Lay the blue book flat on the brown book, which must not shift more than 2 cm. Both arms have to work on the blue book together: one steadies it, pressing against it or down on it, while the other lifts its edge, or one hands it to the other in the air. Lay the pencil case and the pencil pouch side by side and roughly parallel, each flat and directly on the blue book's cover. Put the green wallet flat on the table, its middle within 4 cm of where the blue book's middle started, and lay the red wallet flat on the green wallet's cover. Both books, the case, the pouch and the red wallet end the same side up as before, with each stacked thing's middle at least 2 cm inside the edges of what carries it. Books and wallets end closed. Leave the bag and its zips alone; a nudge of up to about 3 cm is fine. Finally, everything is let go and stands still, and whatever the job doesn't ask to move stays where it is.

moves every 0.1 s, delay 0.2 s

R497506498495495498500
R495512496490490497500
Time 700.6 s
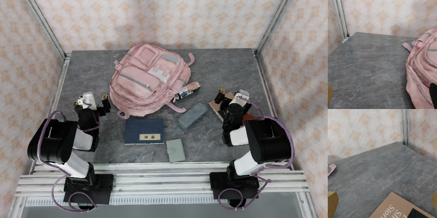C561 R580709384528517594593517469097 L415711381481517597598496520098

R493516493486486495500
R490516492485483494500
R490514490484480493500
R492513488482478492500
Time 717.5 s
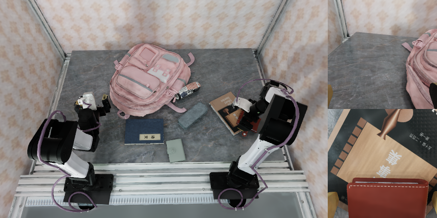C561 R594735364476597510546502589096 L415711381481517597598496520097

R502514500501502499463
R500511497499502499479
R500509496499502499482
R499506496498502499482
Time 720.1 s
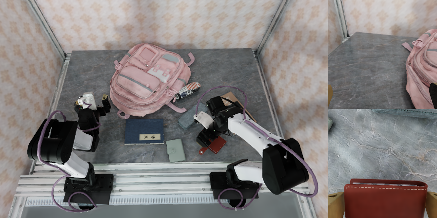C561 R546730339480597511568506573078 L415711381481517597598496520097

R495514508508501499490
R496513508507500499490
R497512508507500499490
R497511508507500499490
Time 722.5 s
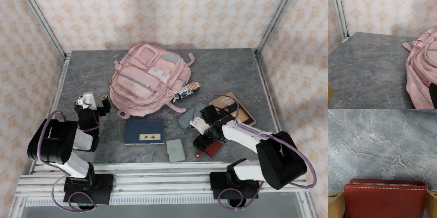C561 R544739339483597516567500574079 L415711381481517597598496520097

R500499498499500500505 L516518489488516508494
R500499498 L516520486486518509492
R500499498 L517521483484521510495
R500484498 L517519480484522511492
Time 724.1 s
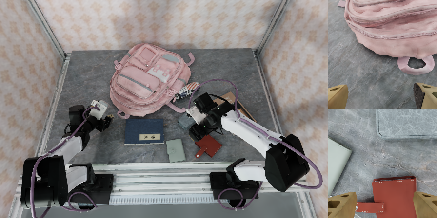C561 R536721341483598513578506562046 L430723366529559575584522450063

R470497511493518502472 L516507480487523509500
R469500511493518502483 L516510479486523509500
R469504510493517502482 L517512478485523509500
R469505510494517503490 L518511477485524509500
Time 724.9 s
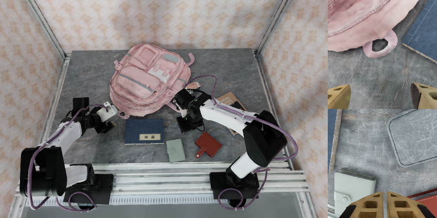C561 R521725345487599504594512531000 L437727359539579546552522418060

R463511513495516506500 L513512475484521510500
R464511512495515506500 L510511476485520510500
R470508510496511506500 L505509479487515509500
R473506509496509506500 L504507480488514509500
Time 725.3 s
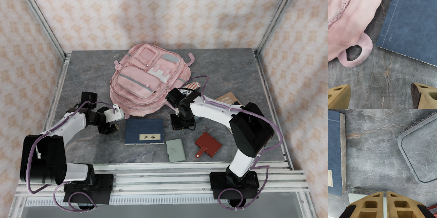C561 R513730348486599501598514514000 L442730355540588527530515406060

R475505507497507505500 L504507480488513508500
R475505507497505505500 L505506481488513508500
R478504505498503504500 L503505483489510506500
R482502505498502504500 L503504484490509506500
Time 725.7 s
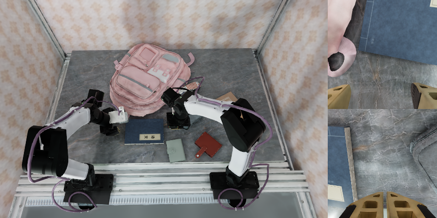C561 R510732349485599499599515506000 L444732353537591517519511402060

R484501505499502504500 L504504486490508505500
R484501504499501504500 L505504486490509505500
R484501504499501504500 L505504487490509505500
R484501503498500503500 L504503487491507505500
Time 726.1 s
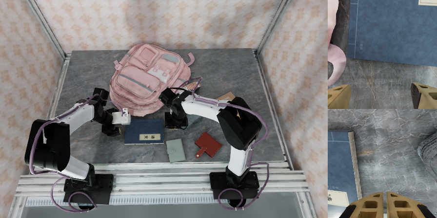C561 R508733349484599499599516503000 L446733352535593511511507401060

R485500503499500503500 L501501487492505504500
R486499503499500503500 L499500487493503503500
R488500502499499503500 L497500488493502502500
R489500502499499503500 L498500488494502502500
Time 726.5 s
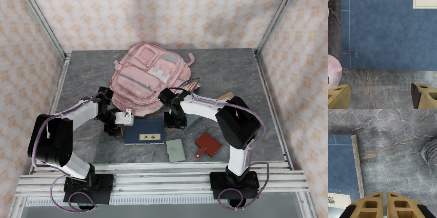C561 R507733350484599499599516502000 L448734352533594507506505400060

R491500501499499503500 L498499489494502502500
R494500501 L498500489493502502500
R496499501 L498500489494501502500
R497500501 L498501490495501502500
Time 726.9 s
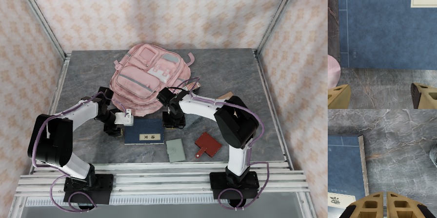C561 R505733350482598498598518502000 L447734351533594505505504400060

L498501491496501501500
L499500495
hold
hold
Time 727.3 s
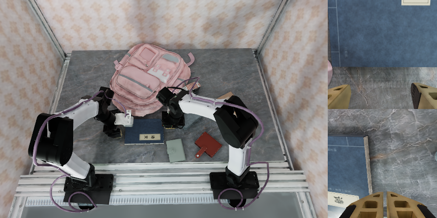C561 R504733350481598498598519502000 L447734349531595501504500400060

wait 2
R499502497 L502504501
R497504495 L503508501501499500500
R497508495 L503512501
R500513496 L502514502
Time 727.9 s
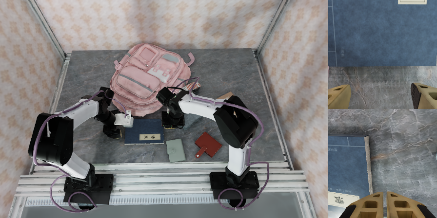C561 R503733350481598498598519503000 L447734348531595500504498400060

R503514497 L502515501
R505513496 L502515500
R502510495 L506511499
R498507495 L511508500
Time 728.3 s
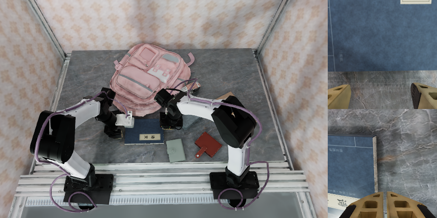C561 R502735350480598499598520504000 L448737349531595500503499400060

R495506495 L510506499501497500500
R492503497 L507506500501497500500
R489499500499500505500 L500506499501496499500
R487497500500500510500 L495506498501497499500
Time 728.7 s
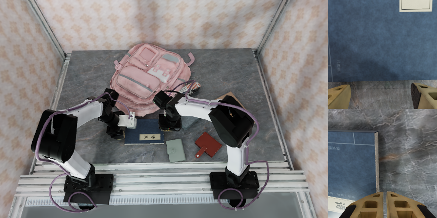C561 R500737348481598497598519504000 L450737349531595500503499400060

R479496501500499518500 L491506496501496499500
R471494501500498524500 L488506495501496499500
R466493501501497528500 L485506493501496499500
R464491501501497528500 L483506492500497500500
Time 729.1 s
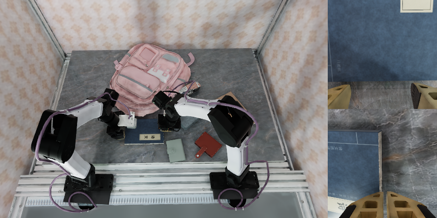C561 R499738348476597497597524502000 L449737349531595501504500400060

R464489501502496529500 L483506490
R464486500502496529500 L484507489500498500500
R464485500502496529500 L483507488
R465483499501496529500 L483507487
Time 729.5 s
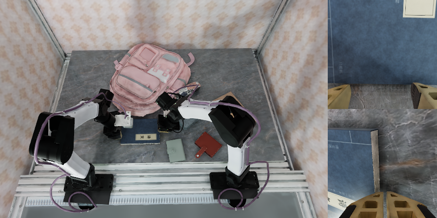C561 R494739348460592496592540502000 L445737349532595503507500400060

R466482499501496529500 L483507487
R467482499501496529500 L484508486499499500500
R471486497501496526500 L484508485
R475490496500496523500 L484508485
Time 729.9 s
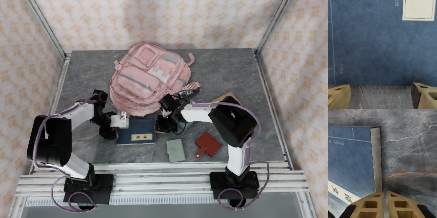C561 R489739348444583495583556502000 L441737348532595504508502400060

R481491497500496518500 L486508485
R487493498500496514500 L488508486
R493496499501497511500 L491510486
R496499499501497509500 L493512486
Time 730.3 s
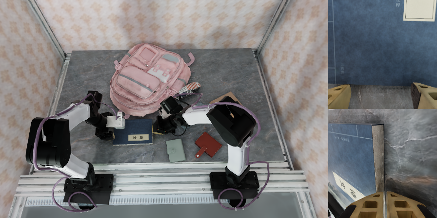C561 R485739347434575494575566503000 L437736348532594505509502400060

R499502500500498507500 L495513486
R500503500500498506500 L495513486498499501500
R497502499501498505500 L495514486498499502500
R494501499501499504500 L495515486497499502500
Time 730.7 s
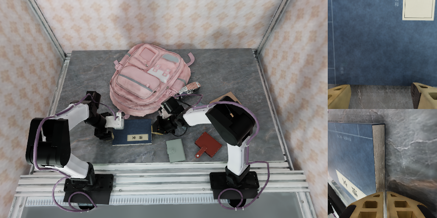C561 R484739347431572493572569503000 L437737348533594505508502400060

R493501499501499503500 L495515487497499501500
R493501499501499503500 L495515487497499502500
R493501499502499503500 L495515487497499502500
R494501499502498503500 L495515486497499502500
R494501499502498503500 L495515487497499501500
R493501499502498503500 L495515487497499501500
R494501499502499503500 L495515486497499502500
R493501499502499503500 L495515486497499502500
R494501499502499503500 L495515486497499502500
R494501499502498503500 L495515487497499502500
R494501499502498503500 L495515487497499501500
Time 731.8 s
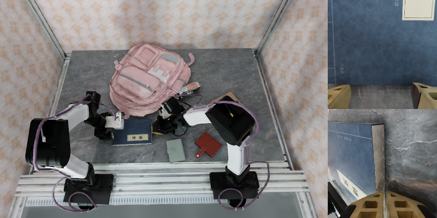C561 R484739347430571493571570503000 L437737348533594506508503400060

R494501499502498503500 L495515487497499501500
R494501499502498503500 L495515486497499502500
R494501499502498503500 L495515486497499502500
R500500500500500500500 L500500500500500500500
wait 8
R501501500501499501500 L498506495499500501500
R502502500501499502500 L497509491498500501500
R503502499501499503500 L496512488497499501500
R504503499502498503500 L495515486497499502500
R504503499502498504500 L495516485496499502500
R501503499501498503500 L495516485496499502500
R498502499 L495516485496499502500
R495502498 L495516485496499502500
R492501498 L495516485496499502500
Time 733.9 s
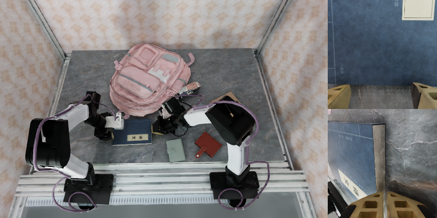C561 R484739347429570493570571503000 L437737348533594506508503400060

R493501499 L495516485496499502500
R493501499 L495516485496499502500
R493501499 L495516485496499502500
R493501499 L495516485496499502500
R493501499 L495516485496499502500
R493501499 L495516485496499502500
R493501499 L495516485496499502500
R493501499 L495516485496499502500
R493501499 L495516485496499502500
R493501499 L495516485496499502500
R493501499 L495516485496499502500
R493501499 L495516485496499502500
R493501499 L495516485496499502500
R493501499 L495516485496499502500
R500500500500500500500 L500500500500500500500
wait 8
R501501501501501501500 L495500497498503501500
R502502503 L490500495496505502500
R502502503 L487501495496505502500
R502502502 L486502496497503502500
R502502502 L491503497
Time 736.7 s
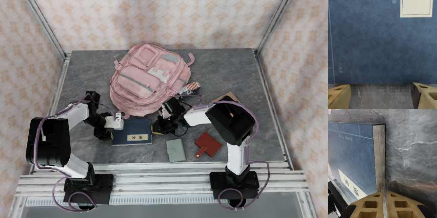C561 R484739347429570493570571503000 L435737347532595503505501400060

R502502502 L496505497
R503502502 L499507498
R503503502 L501509498
R503504501 L503510499
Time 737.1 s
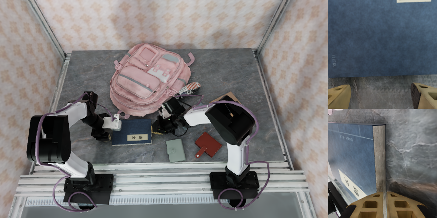C561 R484739347429570493570571503000 L433738346531595501504500400060

R503505501 L505510499
R503505500 L504508499
R503505500 L505508499
R502505500 L507510499
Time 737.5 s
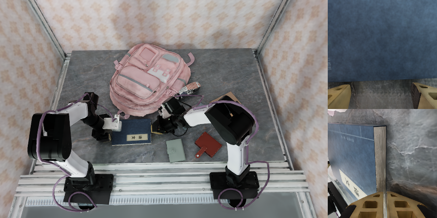C561 R484739348428569494569572504000 L433740347531595501504499400060

R499504500 L507510499
R496503500 L506510498
R495503500 L506510498
R495503500 L506510498
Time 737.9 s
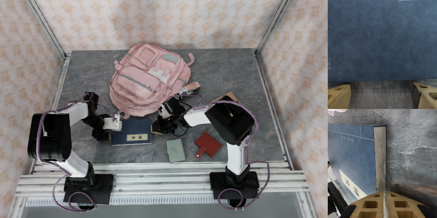C561 R484739348428569494569572504000 L433740347531595501505499400059

R496503500 L506510498
R495503500 L506510498
R496503500 L506510498
R496503500 L506510498
R496503500 L506510498
R496503500 L506510498
R496503500 L506510498
R496503500 L506510498
R496503500 L506510498
R496503500 L506510498
R496503500 L506510498
R496503500 L506510498
R498502500 L506502498
R500501500 L506495498
R497498500500500501500 L509494498500501497500
R493496500501499502500 L513493499501501495500
R489492500502498504500 L515493499501501494500
R486488500503498506500 L517492499501502492500
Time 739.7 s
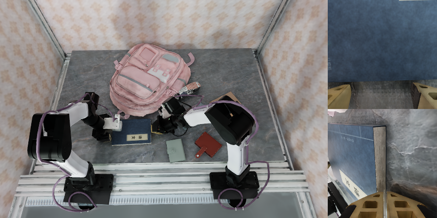C561 R484739348428569494569572504000 L433740347530595501505499400059

R485483500503497509514 L517492499501502492500
R483477500503496511507 L516492499501502493500
R484471501503496513514 L516492499501502492500
R485469501503497514509 L520492497500503490500
R483460501503497519511 L519492497500503490500
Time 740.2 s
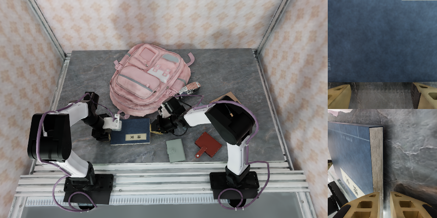C561 R483738348427568493568573503008 L432740347528596501506500400059

R481453500504497523506 L521492497500503489500
R478444500504497528500 L521493497500503488500
R475436500505497532500 L520493497500503488500
R472428501505496536500 L519493497500502488500
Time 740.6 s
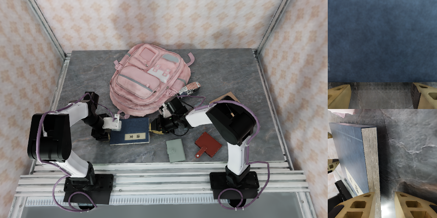C561 R483737348422562494562579499017 L432740347526596501505500400059

R472430502508495532500 L520493497500502488500
R470426503509495534500 L520493496500502488500
R473433502511494529500 L522493496500502488500
R473435501510495530500 L523493496499502487500
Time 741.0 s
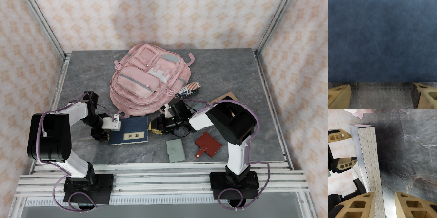C561 R480730347411545494545589493018 L430740347525597502505501400059

R474441499509496529500 L524493495499502487500
R477450498508497526500 L525493495499502486500
R480465495505498521500 L523493495499503487500
R483475493502498518500 L522494495499503488500
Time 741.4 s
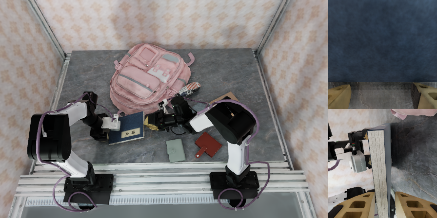C561 R475719349403525495525597497018 L430740347525597502506501400059

R485481492500498515500 L521494495499503488500
R489487492499498511500 L520494495499502488500
R492491492500498509513 L519495495499502490500
R495492493501498508513 L517496495499502491500
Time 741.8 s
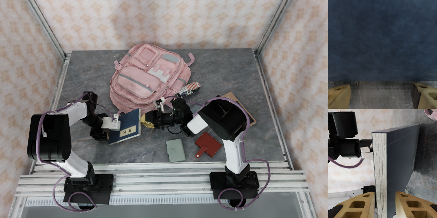C561 R471713349401510495510599499018 L430740347526597502506501400059

R497494495501499505522 L514496495499501492500
R499494496500499502515 L511497495499501494500
R499494496501499501508 L510497495499501495500
R499493497 L508498496499501496500
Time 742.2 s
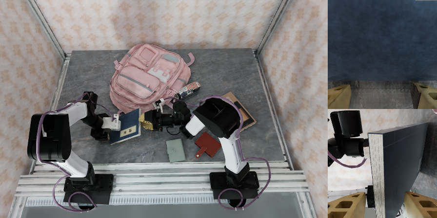C561 R470714348400506494506600498045 L432740347528596502505501400059

R499493497 L508498496499501496500
R499493497 L508498495499501496500
R499493497 L508498495499501496500
R499493497 L508498495499501496500
R499493497 L507498496499500496500
R499493498 L505498496499500497500
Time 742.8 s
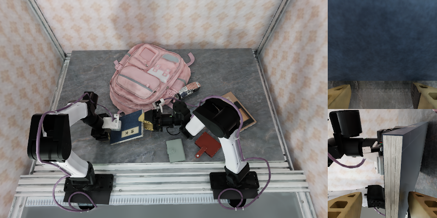C561 R470714348400506494506600497045 L432740347529596502504501400059

R500493499 L503499496
R500493499 L501499496
R500494500 L500500497
R500496500 L499499498
